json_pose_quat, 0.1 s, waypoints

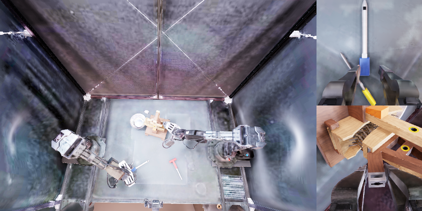R 167 -56 139, 50 57 -65, 17 68 72, 22. L -132 153 33, 10 -17 -98, -85 -52 0, 32. Camera -165 3 1142, 42 -1 -91, 1 -100 1
{"right": {"position": [0.167, -0.056, 0.139], "rotation": [0.209, 0.178, 0.892, 0.360], "gripper": 0.022}, "left": {"position": [-0.132, 0.153, 0.033], "rotation": [0.050, 0.867, -0.488, 0.087], "gripper": 0.032}}

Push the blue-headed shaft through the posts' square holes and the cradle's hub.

{"right": {"gripper": 0.010}, "left": {"position": [-0.129, 0.155, 0.019], "rotation": [0.041, 0.872, -0.480, 0.087]}}
